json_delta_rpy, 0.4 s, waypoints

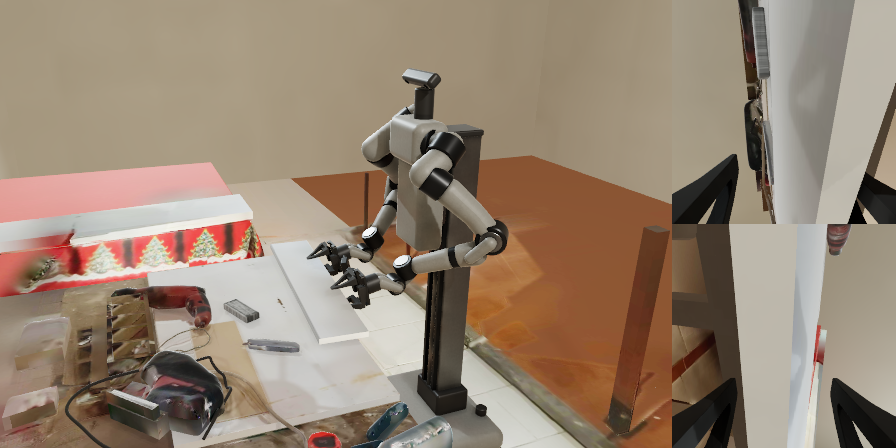R 348 -146 8, 97 0 -25, 25 0 97, 59. L 363 130 24, 98 0 -20, -20 1 -98, 60. Base. Camera 918 1629 836, -33 -88 -34, -94 35 0

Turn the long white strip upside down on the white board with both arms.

{"right": {"position": {"x": 2.9, "y": 1.5, "z": 3.3}, "rotation": {"roll": -0.1, "pitch": -0.6, "yaw": 0.1}, "grip": 0.66}, "left": {"position": {"x": -3.4, "y": -1.4, "z": -2.5}, "rotation": {"roll": -0.2, "pitch": 0.5, "yaw": 0.0}}}
